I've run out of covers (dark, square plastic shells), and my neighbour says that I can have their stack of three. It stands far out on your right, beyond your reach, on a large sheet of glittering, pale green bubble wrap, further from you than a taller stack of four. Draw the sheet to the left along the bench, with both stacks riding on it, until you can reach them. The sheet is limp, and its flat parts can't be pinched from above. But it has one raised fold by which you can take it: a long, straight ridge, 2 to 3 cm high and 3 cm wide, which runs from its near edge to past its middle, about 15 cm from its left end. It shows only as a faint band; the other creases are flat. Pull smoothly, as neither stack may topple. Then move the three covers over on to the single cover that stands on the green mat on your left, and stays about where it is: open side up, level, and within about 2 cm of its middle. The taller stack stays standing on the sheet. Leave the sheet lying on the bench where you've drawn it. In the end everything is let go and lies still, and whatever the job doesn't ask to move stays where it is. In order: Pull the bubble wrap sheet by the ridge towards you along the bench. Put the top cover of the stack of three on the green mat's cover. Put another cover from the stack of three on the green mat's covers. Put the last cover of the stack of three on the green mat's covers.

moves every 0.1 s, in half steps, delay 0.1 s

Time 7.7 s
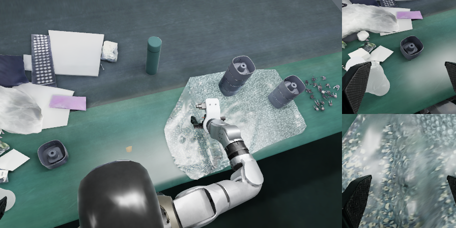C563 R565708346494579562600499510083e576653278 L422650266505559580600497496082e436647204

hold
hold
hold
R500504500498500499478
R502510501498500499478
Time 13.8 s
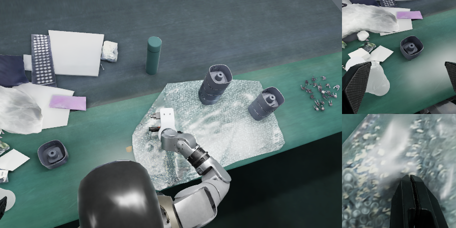C563 R525718339495578562599497511000e561672281 L422650266505559580600497496082e436647204

R500500500500500500500
R500500500
R494498500
R482498497
R482498497501494504500
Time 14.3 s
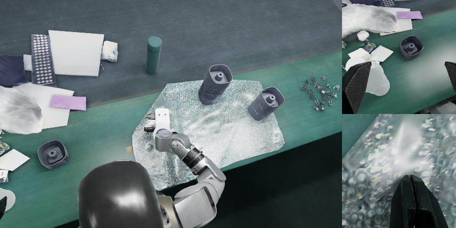C563 R524718338498578562600496509000e559673281 L422650266505559580600497496082e436647204

R482498497501494504500
R485480496501494504530
R489462495501494504530
R513450485498498506540
R537444480500506506538
R537458480502506507527
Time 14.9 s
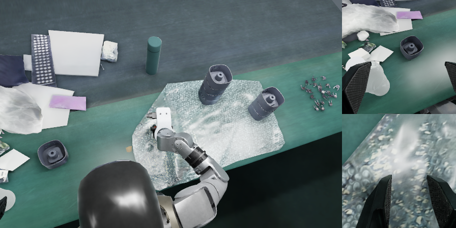C563 R528712336497579561600497509054e561671280 L422650266505559580600497496082e436647204

R523472486504504507511
R514482494503502505500
R511486497503502505500
R509488498
R507492496
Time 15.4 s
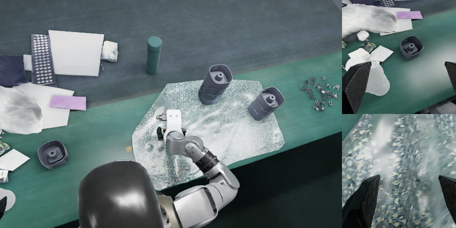C563 R533710333498579561600498506064e567669276 L422650266505559580600497496082e436647204

R507490498
R507490498503502505500
R506490500
R502492501
R499492502
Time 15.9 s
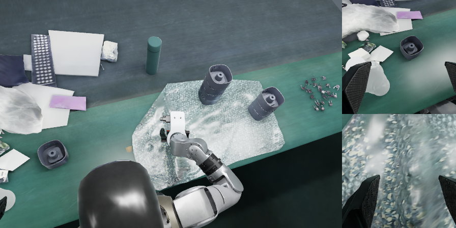C563 R535709332498579561600499505064e568668274 L422650266505559580600497496082e436647204

R498492501
R497492503
R497494503e495508496
R495494503e495508496
R498496501
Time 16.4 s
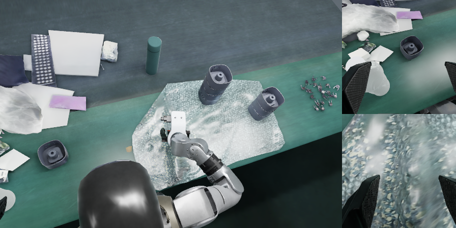C563 R534709332496579561600501505064e568669274 L422650266505559580600497496082e436647204

hold
hold
hold
hold
hold
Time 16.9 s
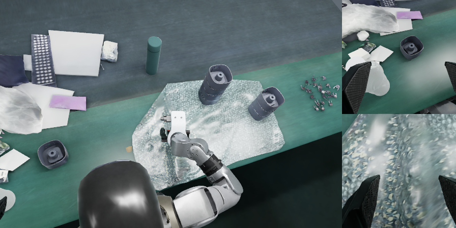C563 R535709332496579562600501505064e568669274 L422650266505559580600497496082e436647204

hold
R504512501501502498500
R508522502501504496500
R508522502
R508524502
R506522502
R504524499
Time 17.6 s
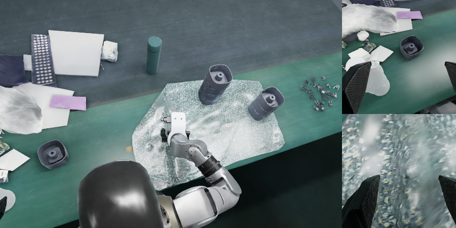C563 R536712332498578562600499503064e567670273 L422650266505559580600497496082e436647204

R502518499498502499500
R502516499
R501516498
R500514500
R500514500
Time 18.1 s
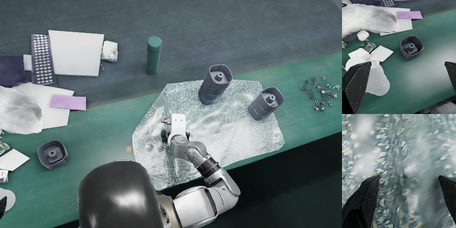C563 R537715332499578562600499503064e567671272 L422650266505559580600497496082e436647204

R501512498
R499512498
R499508498501500498460
R499506498501500498460
R499504498500500500460
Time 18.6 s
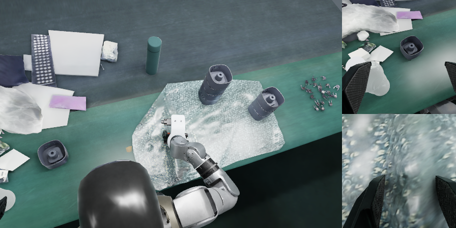C563 R537717333500578562600498503032e566672272 L422650266505559580600497496082e436647204

R499504498498500499469
R496504499498500501477
R497504497498500501477
R498502499500500500477
hold
hold
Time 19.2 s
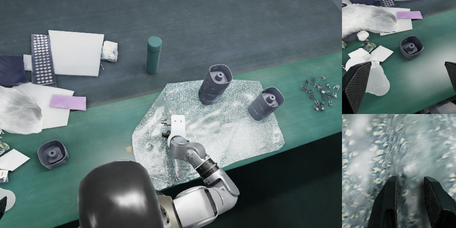C563 R537717333500578563600498502025e566672272 L422650266505559580600497496082e436647204

hold
hold
R492500498
R486498498
R474498497
R464496496
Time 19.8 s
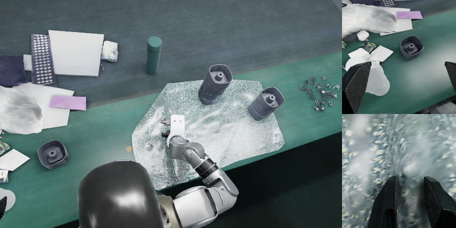C563 R536717333502578563600497500025e565673273 L422650266505559580600497496082e436647204

R447498495499494504490
R439496495498492501490
R429496494499492502490
R425498493499494502490
R417500492499494502490
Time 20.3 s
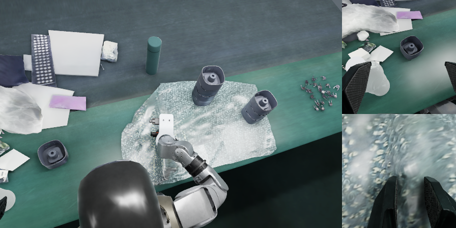C563 R524716332499579562600498503025e558676276 L422650266505559580600497496082e436647204

R414498496500494500490
R414498496500494500490
R414498496501492498490
R416498494502492499490
R426498497502494499490
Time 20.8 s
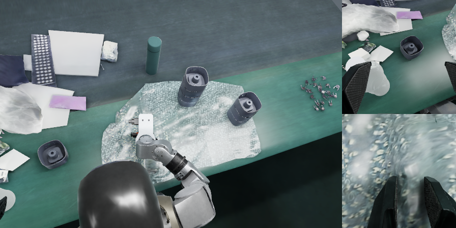C563 R507716332500579562600496505025e546679280 L422650266505559580600497496082e436647204

R437498496502494501490
R447498497501494502490
R454498495501492502490
R456498495501492502490
R458498494501492502490
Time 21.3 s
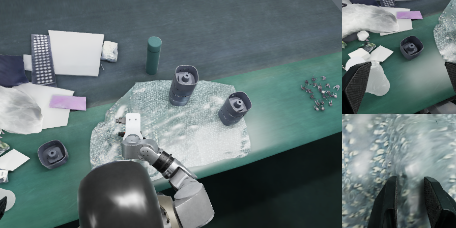C563 R499716332501578563600495505025e538679282 L422650266505559580600497496082e436647204

R464498494501492504490
R467498492499492504490
R467498492499492504490
R463498491499490504490
R465498492501490502490
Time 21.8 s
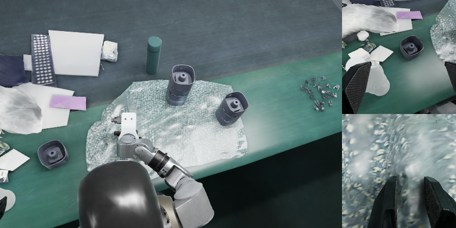C563 R496716333501578563600495504025e535679283 L422650266505559580600497496082e436647204

R464498489501490504490
R467500491499490504490
R472500490499490504490
R474500490499490504490e488504492
R474498488498490506490e488504490
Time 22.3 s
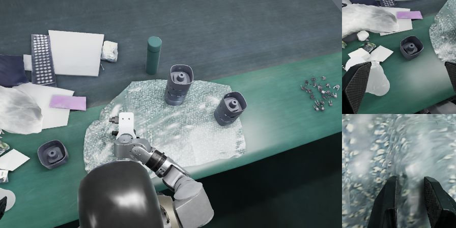C563 R495716333502577563600494504025e534679283 L422650266505559580600497496082e436647204

R476498491498492506490
R480500490499492504490
R480498490499492504490
R483498493499492502490
R487498494499494502490
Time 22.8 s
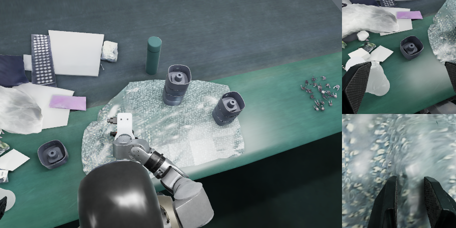C563 R493716332499578563600496506025e532679282 L422650266505559580600497496082e436647204

R493498496
R494498498
hold
hold
hold
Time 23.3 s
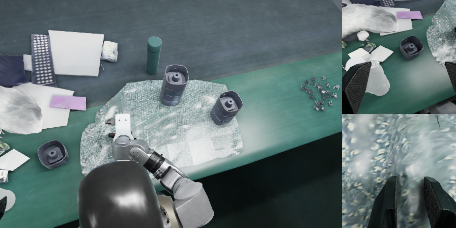C563 R491716331497578562600497509025e532679282 L422650266505559580600497496082e436647204

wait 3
R501498502500502500529
R501498502500502500529
R504500501501502498524
R511500505503504497505
R511500505
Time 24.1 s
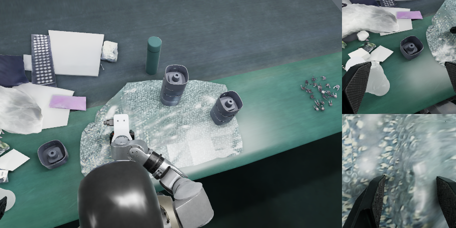C563 R490716330495578562599498511052e532679282 L422650266505559580600497496082e436647204

R508502502
R506502502
R506500502
hold
hold
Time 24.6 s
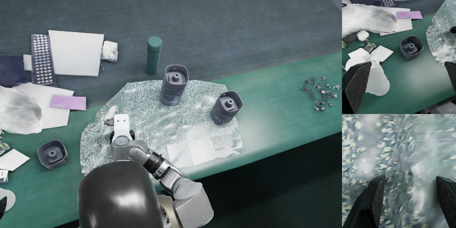C563 R490716331495578562599498510052e532679282 L422650266505559580600497496082e436647204

hold
hold
R504478501
R509454505
R527430508
R542416512501500502500
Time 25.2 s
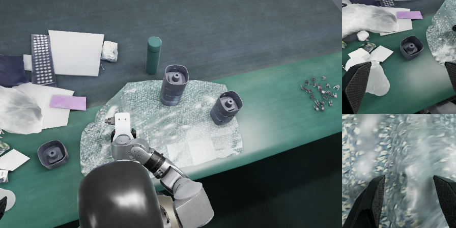C563 R493710331497578563600496509052e535678283 L422650266505559580600497496082e436647204

R572416519505500504500
R589418522507500504500
R592436520507500504486
R578454512503500505486
R564466508502500509492
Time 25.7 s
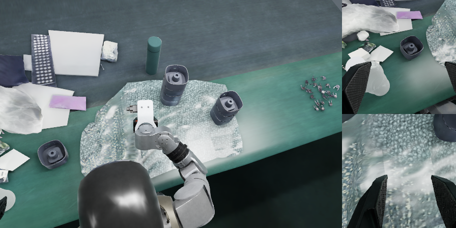C563 R511696336498574567600495508040e548674287 L422650266505559580600497496082e436647204

R549474510502500507500
R550474513503502505500
R558476515503504505500
R578474518503506503500e566462488
R556478514503504505500e553466490
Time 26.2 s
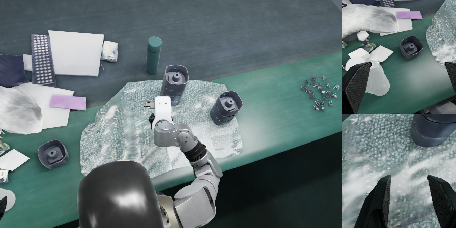C563 R525691339499573569600496506039e558670285 L422650266505559580600497496082e436647204

R556478516503508505500
R560480517502510507500
R581476522503514505500
R561480518501512504500
R563478518501512504500
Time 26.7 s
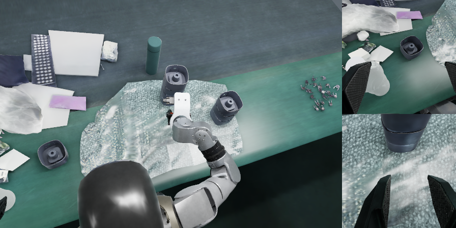C563 R539688342503572570600496500039e567664282 L422650266505559580600497496082e436647204

R572480519501514504500
R589478522501518502500
R563482518501516504500
R567480520501518502500
R575480520501520502500
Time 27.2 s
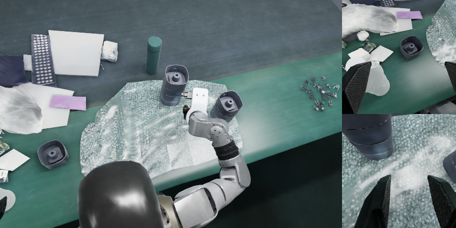C563 R551686345508573568600498491039e572660281 L422650266505559580600497496082e436647204

R591478522501522502500
R570482518501518502500e501494502
R572482519501518502500e498496508
R577482520501520502500
R592480520500524500500
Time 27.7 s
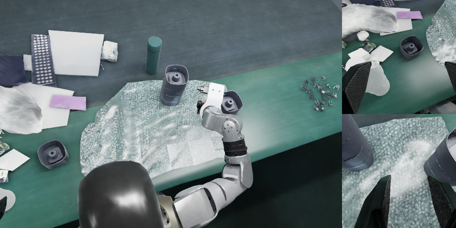C563 R566684348515573566598498479039e573658281 L422650266505559580600497496082e436647204

R573482515500520500500
R563486514499518502500
R555486512501516502500e496492515
R553486511501516502500e494492515
R544490507501514502500
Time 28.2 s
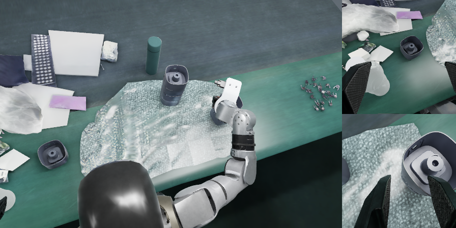C563 R577682351523574563595498468039e573654283 L422650266505559580600497496082e436647204

R540488505500512500500
R533486508502510501500
R527486506502508501500
R524492503502508501500
R522488504502506501500
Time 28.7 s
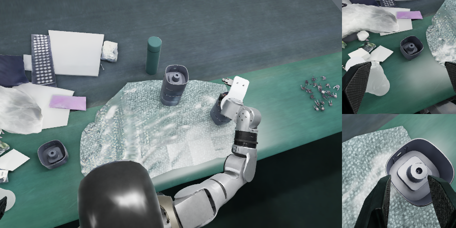C563 R583682352527575561593497463039e572653285 L422650266505559580600497496082e436647204

R521488506502506501500
R521486506502506501500
R518490503501506502500
R514488502504504501500
R510488503
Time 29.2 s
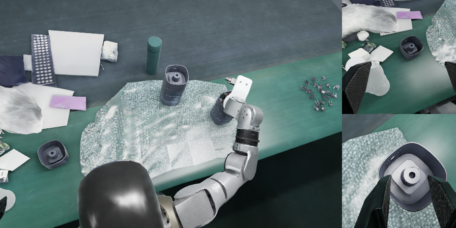C563 R585682353528575560592497461039e572651286 L422650266505559580600497496082e436647204

R508488502
R508488502
R508488502
R506492502
R504494499
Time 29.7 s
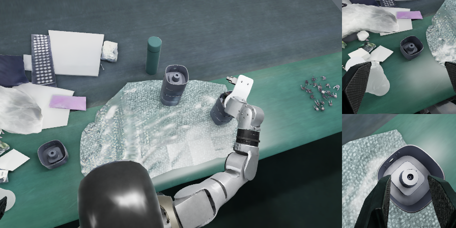C563 R586681353528574561592497461039e573651285 L422650266505559580600497496082e436647204

R502496499
hold
hold
hold
R503514505
R507526510
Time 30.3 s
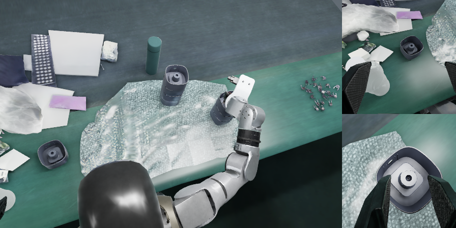C563 R586681353528574561592498460039e573651285 L422650266505559580600497496082e436647204

R511540512
R510546509
R505542510
R507538506
R503532503
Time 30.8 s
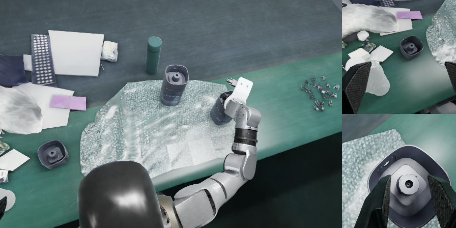C563 R588689355528574561592498460039e572652286 L422650266505559580600497496082e436647204

R501524502
R500516500498500499462
R500512500498502499462
R498508499498500501476
R498508499498500501478
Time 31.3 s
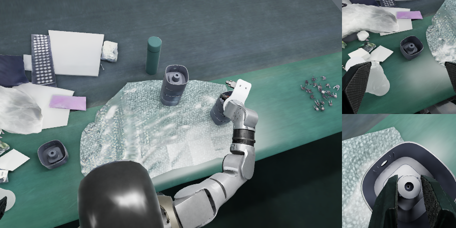C563 R588690356528574561591498460024e572653286 L422650266505559580600497496082e436647204

R499508498498500499478
R499508498498500499478
R498496499
R499486498
R499468498
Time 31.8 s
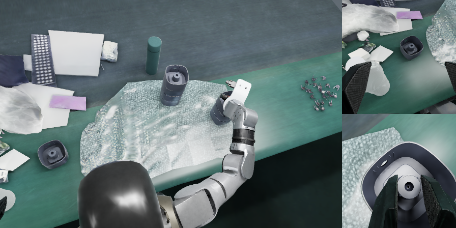C563 R588690356528574561592498460024e572653286 L422650266505559580600497496082e436647204

R500450500
R497458503
R499476502
R500492500
R499492502
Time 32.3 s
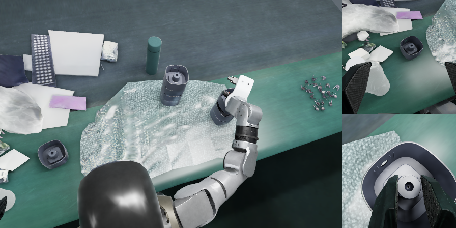C563 R588685355529575560592497460024e572651287 L422650266505559580600497496082e436647204

R499492502
R499492502
R499492502
R499494502
hold
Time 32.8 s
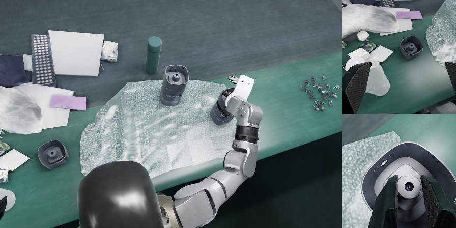C563 R588685355528574561592498460024e572651287 L422650266505559580600497496082e436647204

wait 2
R479498494500492500490
R458498488500484500490
R432500482502474501490
R416502480502470501490
R424500482504474501490
